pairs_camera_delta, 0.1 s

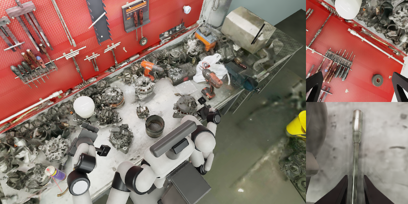R 318 73 1382, -47 5 88, 77 -46 44, 20. L -304 138 817, -48 -23 85, -49 87 -4, 89. Camera 1232, 2 -51 -86

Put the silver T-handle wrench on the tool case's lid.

R: position x=+0 y=+0 z=+0 rotation rx=+0.0 ry=-0.1 rz=+0.0 grip=+1
